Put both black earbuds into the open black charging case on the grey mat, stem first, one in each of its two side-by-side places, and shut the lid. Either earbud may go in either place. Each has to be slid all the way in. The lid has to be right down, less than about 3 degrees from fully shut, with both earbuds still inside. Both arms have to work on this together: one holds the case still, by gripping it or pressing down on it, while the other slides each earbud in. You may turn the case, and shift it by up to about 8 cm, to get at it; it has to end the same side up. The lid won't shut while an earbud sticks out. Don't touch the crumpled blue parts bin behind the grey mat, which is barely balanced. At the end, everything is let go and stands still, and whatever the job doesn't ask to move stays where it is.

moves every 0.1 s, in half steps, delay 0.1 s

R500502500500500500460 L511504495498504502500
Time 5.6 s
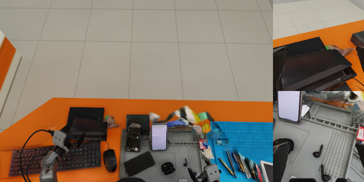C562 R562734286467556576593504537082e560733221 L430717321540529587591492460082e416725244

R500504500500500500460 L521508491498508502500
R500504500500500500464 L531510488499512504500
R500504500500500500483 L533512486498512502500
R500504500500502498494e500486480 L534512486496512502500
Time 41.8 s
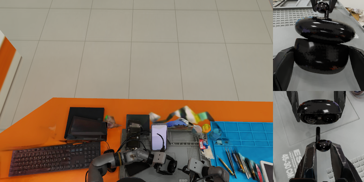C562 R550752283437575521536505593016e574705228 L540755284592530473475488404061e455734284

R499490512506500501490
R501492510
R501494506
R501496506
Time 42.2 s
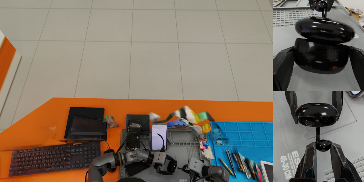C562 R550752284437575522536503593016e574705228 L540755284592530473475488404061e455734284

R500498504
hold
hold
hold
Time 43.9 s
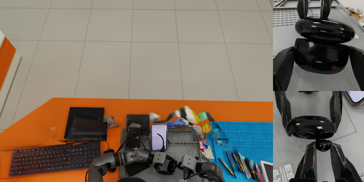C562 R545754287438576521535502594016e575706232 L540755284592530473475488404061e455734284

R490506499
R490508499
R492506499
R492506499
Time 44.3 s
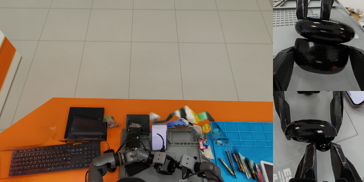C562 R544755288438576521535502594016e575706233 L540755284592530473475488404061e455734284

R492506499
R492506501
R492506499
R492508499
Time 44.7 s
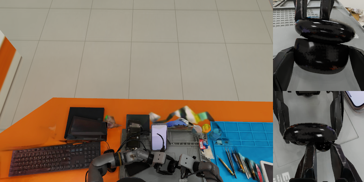C562 R542756288438576521535502594016e575706234 L540755284592530473475488404061e455734284

R492508499
R494506499
R496504499
R496502499
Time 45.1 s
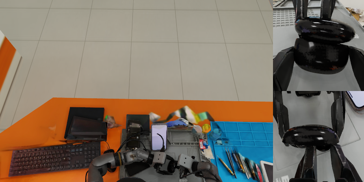C562 R541756288438576521535503594016e575707234 L540755284592530473475488404061e455734284

hold
hold
hold
R498502498500496500514
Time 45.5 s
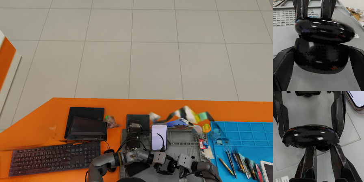C562 R541757288438576521535503594016e575707234 L540755284592530473475488404061e455734284

R498500498500496500507
hold
hold
hold
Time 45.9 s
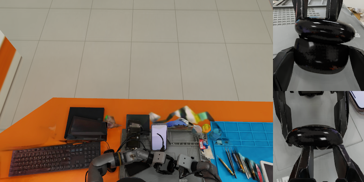C562 R541757288438576520533503594023e575707234 L540756284592530474476488404061e455734284

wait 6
R510494497
R519486494
R525482493
R523478493502502504500 L497504506
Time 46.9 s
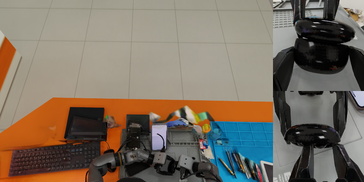C562 R543756287438576520533502594022e575706233 L540755283591529472474488404061e455734284

R519480490503502506500 L497504506
R517480492503502508500 L499502506
R515482492503502510500 L499504504500500504490
R515484492504504514500 L499504504503500506490
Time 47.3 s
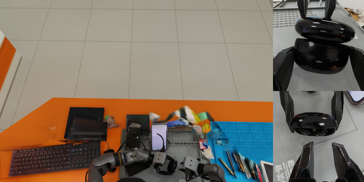C562 R547753286437575521534501594022e575705230 L540755284591529472475488404061e455734284

R511488491503504512500 L498502502503500508490
R507490491506504515500 L500502500506500513490
R503492490509504521500 L500504498509500521490
R501492490511506525500 L500508498512500531490
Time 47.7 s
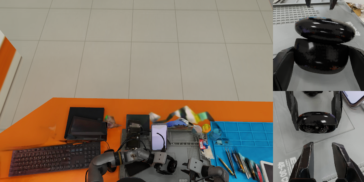C562 R548750284432569525535500594022e574708228 L540756284590536474476490404061e456732285

R499494488511506525500 L498510496513500537490
R493496489509506523500 L498512496515500540490
R491498491507504521500 L496512497515500540490
R487500494504502518500 L494512499510500535490
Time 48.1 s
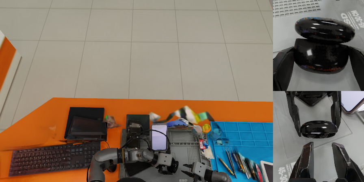C562 R548749283425557533539498592022e572712224 L541757284580556478477495403061e459725289

R487500496502502514500 L494512501507498527490
R488500498499502510500e500496498 L495510505507498521490
R488500498499502508500e502492500 L497506506506498517490
R488502498499502506500 L497504506503498512490
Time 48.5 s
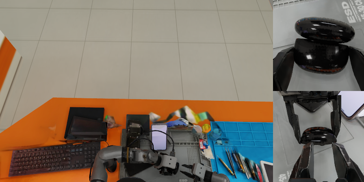C562 R547749284422552535540498592022e571714224 L541759283570569481477497403061e464721291

R488504498 L497504504501498508490
R488502499 L499502504
R488502499 L499502506502498504490
R488504498 L500502504
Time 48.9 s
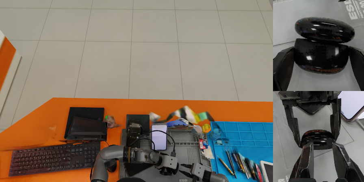C562 R545749284422550536541498591022e572713224 L540759283567572482477497403061e466720291

R488504498 L500502504502498504490
R488504498 L499502504
R488504499 L499504504503498506490
R490504499 L499504504
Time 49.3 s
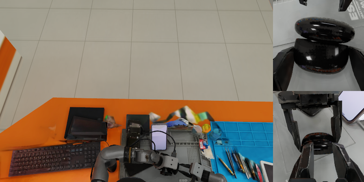C562 R544749284421550536541498591022e572713224 L541759283567573483477498403061e466720291

R492504497 L497504506
R493502495 L497502504
R495502495 L499502504
R497502494
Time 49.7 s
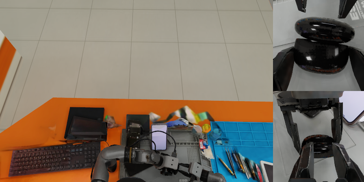C562 R543749285421550536541498591022e572714224 L541760283566573483478498403061e467720291

R498502496
R498502496
R498502496
hold
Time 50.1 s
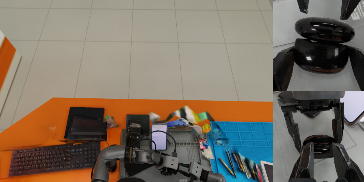C562 R543750285421550536541499591022e572714224 L541760283566574484478498403061e467719291

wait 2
R498510500500498500492
R494520501500496500492
R496526500500496500488
R502526498500498500490
R505526495498498500493
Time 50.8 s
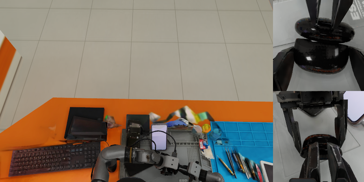C562 R542752285420549534539499592006e572715225 L541760283566574484478498403061e467719291

R507524495
R506516497
R506514497
R506514499
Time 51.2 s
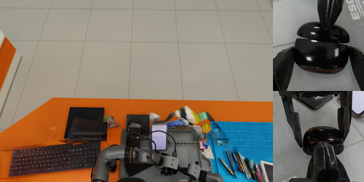C562 R543756284420550533538500592000e571718226 L541760283565574484478498403061e467719291

R506516499
R506516499
R504510500
R502510500
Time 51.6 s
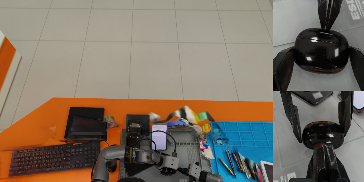C562 R544758284420549533538500592000e571719226 L541760283565574484478498403061e467719291

R500512500
R500514500
R500514498
R500514498
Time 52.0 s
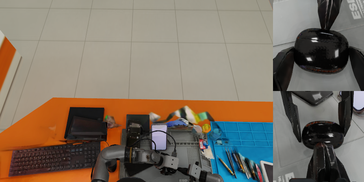C562 R543758284419548534538498593000e570720226 L541760284565574484478498402061e467719291

R500516498
R500514496
R501512496
R507504493e506486499
